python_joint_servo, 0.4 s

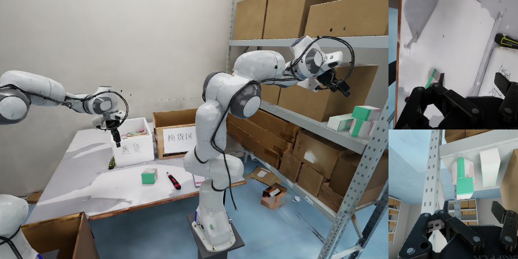R joints -37 -17 -41 -106 -43 133 44, 8 -1038 596, -22 -73 -65, 95 -30 1, 79. L joints -24 11 -14 -107 3 118 37, 483 23 261, -1 0 -100, 97 23 -1, 88. Camera -607 -98 808, 86 -29 -41, -32 -95 0
right.servo_j([-0.644, -0.303, -0.710, -1.849, -0.754, 2.328, 0.765])
right.gripper.move(0.079)
left.servo_j([-0.414, 0.187, -0.243, -1.874, 0.045, 2.055, 0.650])
left.gripper.move(0.088)

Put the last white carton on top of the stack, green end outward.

right.servo_j([-0.642, -0.290, -0.716, -1.838, -0.750, 2.329, 0.755])
left.servo_j([-0.398, 0.121, -0.226, -1.927, 0.036, 2.056, 0.605])
